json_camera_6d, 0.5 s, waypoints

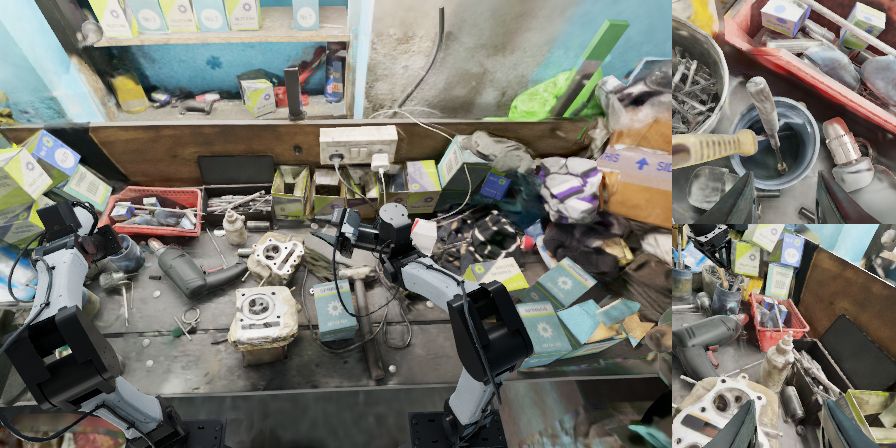R -41 7 885, -95 -21 23, 26 -94 24, 34. L -559 45 941, -21 -6 98, 88 -44 17, 31. Camera 965, 1 -57 -82
{"right": {"position": [-0.041, 0.007, 0.885], "rotation": [-0.165, -0.284, -0.945, 0.262, -0.936, 0.235], "gripper": 0.034}, "left": {"position": [-0.559, 0.045, 0.941], "rotation": [-0.418, -0.897, -0.141, 0.884, -0.438, 0.165], "gripper": 0.031}}

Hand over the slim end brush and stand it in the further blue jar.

{"right": {"position": [-0.041, 0.006, 0.885], "rotation": [-0.173, -0.280, -0.944, 0.266, -0.936, 0.229], "gripper": 0.034}, "left": {"position": [-0.557, 0.036, 0.913], "rotation": [-0.412, -0.893, -0.183, 0.882, -0.441, 0.165], "gripper": 0.032}}
